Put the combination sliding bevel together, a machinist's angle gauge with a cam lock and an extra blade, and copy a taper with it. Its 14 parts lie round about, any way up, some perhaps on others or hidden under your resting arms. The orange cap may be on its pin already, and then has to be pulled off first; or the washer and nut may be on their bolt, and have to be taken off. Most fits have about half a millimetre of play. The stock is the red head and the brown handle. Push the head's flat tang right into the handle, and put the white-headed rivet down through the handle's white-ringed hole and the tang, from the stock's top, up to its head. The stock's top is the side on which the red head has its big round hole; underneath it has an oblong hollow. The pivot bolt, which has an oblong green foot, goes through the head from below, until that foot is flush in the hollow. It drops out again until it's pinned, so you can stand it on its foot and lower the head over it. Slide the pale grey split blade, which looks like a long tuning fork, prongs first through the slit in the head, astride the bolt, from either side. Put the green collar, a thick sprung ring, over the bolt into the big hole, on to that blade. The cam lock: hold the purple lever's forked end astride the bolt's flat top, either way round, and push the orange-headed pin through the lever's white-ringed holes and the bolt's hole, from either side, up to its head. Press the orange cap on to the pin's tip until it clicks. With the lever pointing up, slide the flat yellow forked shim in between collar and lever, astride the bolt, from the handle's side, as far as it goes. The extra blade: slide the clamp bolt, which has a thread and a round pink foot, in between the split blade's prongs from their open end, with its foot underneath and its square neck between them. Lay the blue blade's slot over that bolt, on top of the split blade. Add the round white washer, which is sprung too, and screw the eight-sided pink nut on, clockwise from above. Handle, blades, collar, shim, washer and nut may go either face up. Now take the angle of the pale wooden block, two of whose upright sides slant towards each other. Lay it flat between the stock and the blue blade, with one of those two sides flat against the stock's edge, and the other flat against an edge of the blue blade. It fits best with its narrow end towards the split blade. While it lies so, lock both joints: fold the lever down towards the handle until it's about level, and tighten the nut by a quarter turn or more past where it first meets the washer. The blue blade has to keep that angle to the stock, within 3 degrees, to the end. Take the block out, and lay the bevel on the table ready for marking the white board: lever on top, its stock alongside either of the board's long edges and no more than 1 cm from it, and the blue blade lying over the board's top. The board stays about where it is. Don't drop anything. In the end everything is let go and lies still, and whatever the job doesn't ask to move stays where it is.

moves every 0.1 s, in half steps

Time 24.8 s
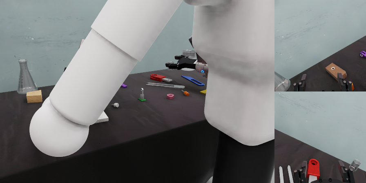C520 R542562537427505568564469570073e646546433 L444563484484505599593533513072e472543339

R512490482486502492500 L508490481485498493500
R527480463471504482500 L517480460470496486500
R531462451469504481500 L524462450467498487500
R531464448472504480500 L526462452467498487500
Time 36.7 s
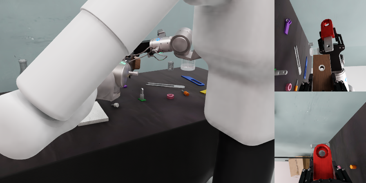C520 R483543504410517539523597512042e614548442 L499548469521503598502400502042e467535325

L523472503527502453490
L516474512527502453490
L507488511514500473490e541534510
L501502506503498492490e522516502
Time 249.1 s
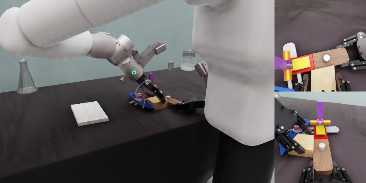C520 R538589463434534567571499571042e653538440 L522584465554576536557499418067e450511370

L485450493
L483450492
L489470494
L496490499
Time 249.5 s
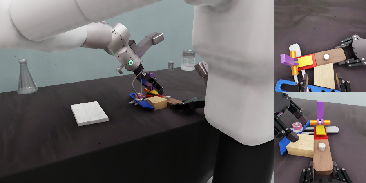C520 R538589463434534567571499571042e653538440 L520576464554576537558499418067e448508367

hold
hold
hold
L480490489492508517460
L461480482482514532460
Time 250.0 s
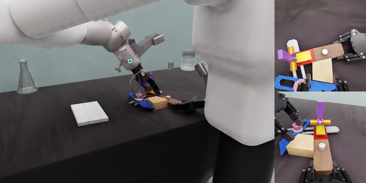C520 R538589463434534567571499571042e653538440 L517576462548582531555499416045e448505369

L451476484481518536460
L445486482482518539464
L441506481480516541476
L447518483482516539492
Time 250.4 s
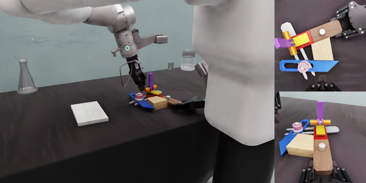C520 R538589463434534567571499571042e653538440 L507576457526596513544500410000e449494378

L463538489486512527500
L478550495492508517500
L490536497495504509500
L500514497
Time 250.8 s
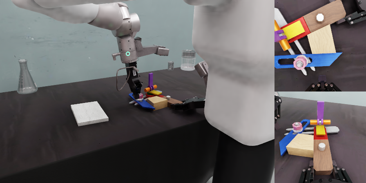C520 R538589463434534567571499571042e653538440 L503582456516598506539500408000e452492384

hold
hold
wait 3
L501520498
L500540500
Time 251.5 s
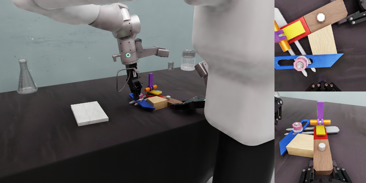C520 R538589463434534567571499571042e653538440 L502585456516599507539500408000e452493384

L506542499
L510534500
L515518504
L516506505
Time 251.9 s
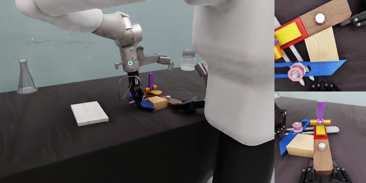C520 R538589463434534567571499571042e653538440 L504590457516599506539500408000e454496386

L515500507
L513498506
L512498504
L510498503
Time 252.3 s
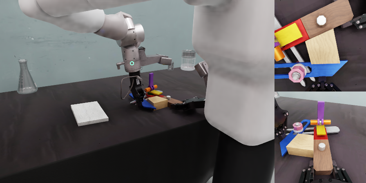C520 R538589463434534567571499570042e653538440 L505591457515599506540500408000e455497387

L500496497
L489496494
L489476494
L492458497
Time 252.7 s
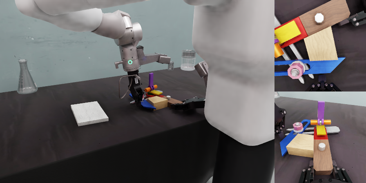C520 R538589463434534567571499570042e653538440 L504588456516599506539499408000e453495386

L498442503
L500436503
L499458504
L498484503
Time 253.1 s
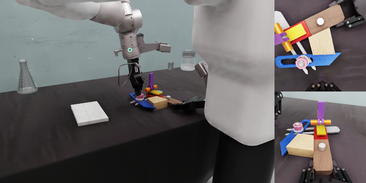C520 R538589463434534567571499570042e653538440 L504579457516599506539500408000e452490385

hold
hold
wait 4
L507460521500490500500
L512422540499482502500
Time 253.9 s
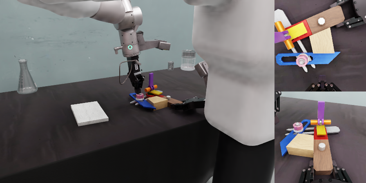C520 R538589463434534567571499570042e653538440 L504575458515599505544498410000e453489387

L519410569502480501500
L523420580502478501500
L523446580500480503500
L523468574503482502500
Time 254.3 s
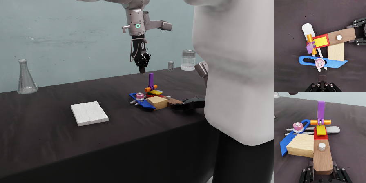C520 R538589463434534567571499570042e653538440 L508561472513599508557499418000e461483396

L519482563502484501500
L513488541500490500500e534480532
L511504532499490502500e530486526
L504512534500490503500
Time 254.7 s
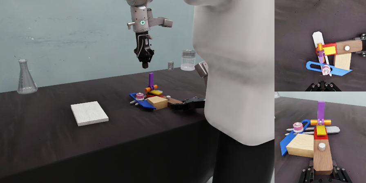C520 R538589463434534567571499570042e653538440 L511560480512599509563499422000e467481403

L509516527499490502500
L508514522499492502500
L509510517500494500500
L506510515
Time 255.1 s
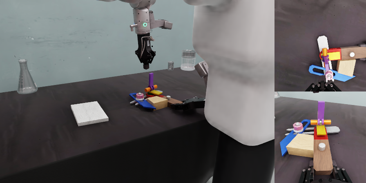C520 R538589463434534567571499570042e653538440 L512562485510599509567500426000e472483406

L506510512500494500500e517490511
L507508513e518486512
L499506517500496503500
L502504514
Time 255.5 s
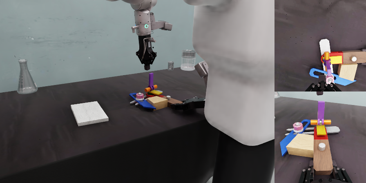C520 R538589463434534567571499570042e653538440 L513564488510599509570499428000e475482408

L502504507
L502504501
hold
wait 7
L500518500
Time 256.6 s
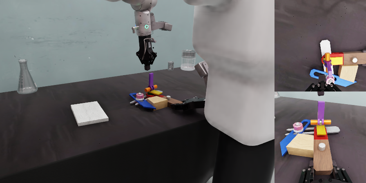C520 R538589463434534567571499570042e653538440 L513564489510599509570499429000e476482409

L502536501
L509530492
L515512484
L521500481
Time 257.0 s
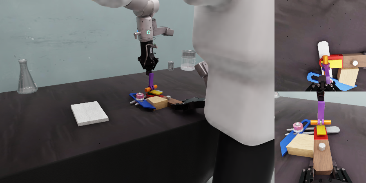C520 R538589463434534567571499570042e653538440 L515569487510599509570500429000e475486409

L519500482e495490496
L521502481e497486498
L512500482
L516502480
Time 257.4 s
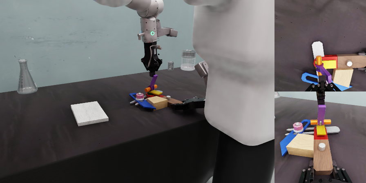C520 R538589463434534567571499570042e653538440 L518569484509599510570500429000e474485408

L522506479
L523512477e502488501
L520514478e502488501
L514514483
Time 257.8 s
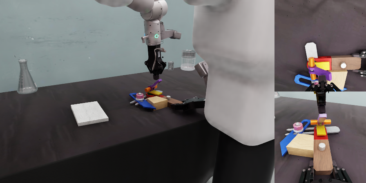C520 R538589463434534567571499570042e653538440 L522572480510599510571500429000e474484408

L517518482
L518522481
L518524481e505492504
L512526484e508484506
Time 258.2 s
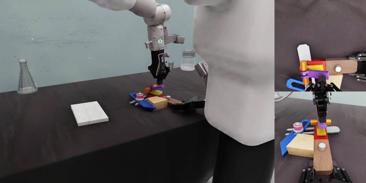C520 R538589463434534567571499570042e653538440 L525576477511599509571499429000e474485408

L502522491
L502520494
L505520494
L503518492e514478508
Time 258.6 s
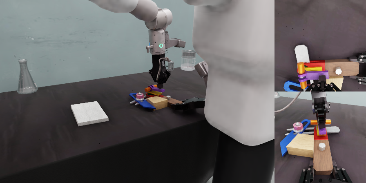C520 R538589463434534567571499570042e653538440 L526580476511599509570499429000e475485408

L502518494e515470510
L490506503
L493500502
L496484502
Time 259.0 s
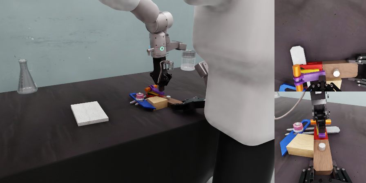C520 R538589463434534567571499570042e653538440 L527582475511599509570498428000e477482409

L496470502
L498460503
L498458503e508450499
L498472503e510458500
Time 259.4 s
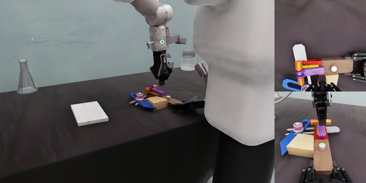C520 R538589463434534567571499570042e653538440 L527575475511599509570498429000e477477409

L491488505
hold
hold
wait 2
L490498497500520503538
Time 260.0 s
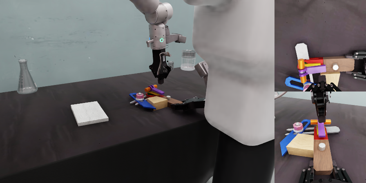C520 R538589463434534567571499570042e653538440 L526574476511599509568499427004e477474409

L479498494501540506538
L468498492499546507529
L465498493498548509510
L459496493500546510500
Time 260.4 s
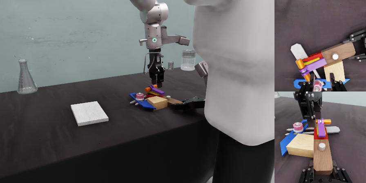C520 R538589463434534567571499570042e653538440 L522575474509599505543501410037e479467408

L457496494499546507500e489488491
L458496492499546507500e480500489
L461498492499544504500
L465500490499546504500
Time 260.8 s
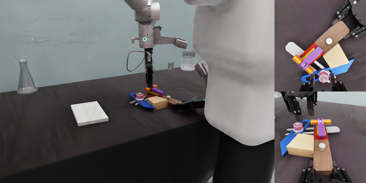C520 R538589463434534567571499570042e653538440 L513574472505600502503502400037e477465407

L459498493499546507500
L464498494498546506500e479512491
L467498497498546506500e476518491
L485518496499530502500
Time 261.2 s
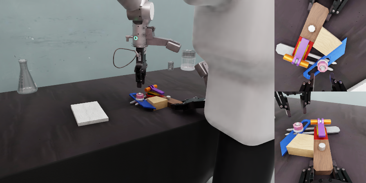C520 R538589463434534567571499570042e653538440 L506574471501600500470500405037e475466405

L492536497499518502500
L495528496499510502500
L498510499e491516498
Le490512497
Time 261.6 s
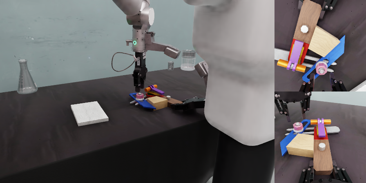C520 R538589463434534567571499570042e653538440 L505578470499600500463499407037e474469406

hold
hold
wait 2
L499512502
L499520502
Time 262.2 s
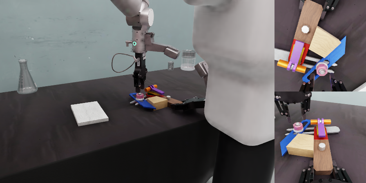C520 R538589463434534567571499570042e653538440 L505579470500600500464500407037e474470406

L500522500
L500514500e491520498
L500512500e490520497
L504514501
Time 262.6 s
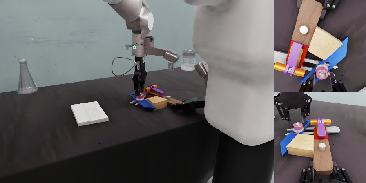C520 R538589463434534567571499570042e653538440 L505582470500600499464499407037e473474406

L503516500
L502516501
L501510498
hold
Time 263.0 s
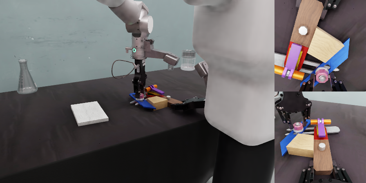C520 R538589463434534567571499570042e653538440 L505584470500600500464499407037e473475406

hold
L502500501501500498462
L502500501501500498462
L500500500500500500473
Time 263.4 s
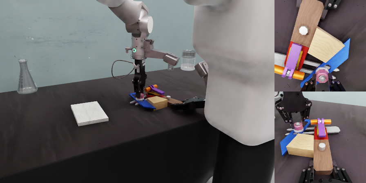C520 R538589463434534567571499570042e653538440 L505584471500600500464500407028e473475406

L500500500500500500473
L500500500500500500473
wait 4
L501500498500514500490
L501502498500528500490
L500502500500532500490
L501500498500534500490
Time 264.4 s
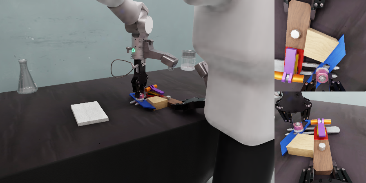C520 R538589463434534567571499570042e653538440 L505585471500600500447500415028e473475406

L501500498500534500490
L501502498500532500490e496512499
L501502498500532500490e494516498
L504502498498532499490
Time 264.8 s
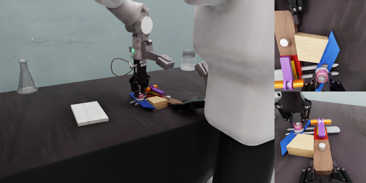C520 R538589463434534567571499570042e653538440 L505585470500600501428500431028e473476406

L504502498498532499490
L503502500500532500490
L504502498500534500490
L504502498500534500490e497512500
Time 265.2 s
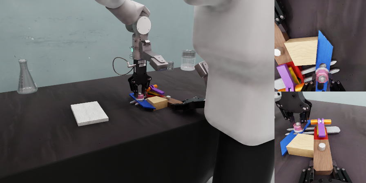C520 R538589463434534567571499571042e653538440 L505585470499600501413500451028e473477407

L504502498500518500490e496514499
L506502499
L504502498
L502502497
L504502498
L504502498
L502502497
L502502497
L504502498498516499490
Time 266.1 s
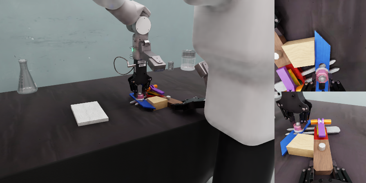C520 R538589463434534567571499571042e653538440 L505585470499600501410500457028e473478407

L504502498498530499490
L504502498498534499490
L504502498498534499490
L504502498500534500490
